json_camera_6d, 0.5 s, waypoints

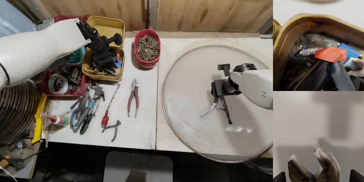R 390 5 749, 6 28 96, 100 -8 -4, 63. L -128 -167 774, 36 24 90, 25 91 -34, 76. Base. Camera 777, -7 -29 -96
{"right": {"position": [0.390, 0.005, 0.749], "rotation": [-0.065, -0.958, 0.281, 0.996, -0.080, -0.043], "gripper": 0.063}, "left": {"position": [-0.128, -0.167, 0.774], "rotation": [0.900, -0.348, -0.261, 0.251, 0.906, -0.342], "gripper": 0.076}, "base": [0.000, 0.000, 0.000]}

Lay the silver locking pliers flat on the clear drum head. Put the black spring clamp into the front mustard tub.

{"right": {"position": [0.384, 0.003, 0.730], "rotation": [-0.066, -0.957, 0.283, 0.995, -0.083, -0.048], "gripper": 0.061}, "left": {"position": [-0.122, -0.159, 0.785], "rotation": [0.902, -0.344, -0.262, 0.243, 0.904, -0.351], "gripper": 0.090}, "base": [0.000, 0.000, 0.000]}
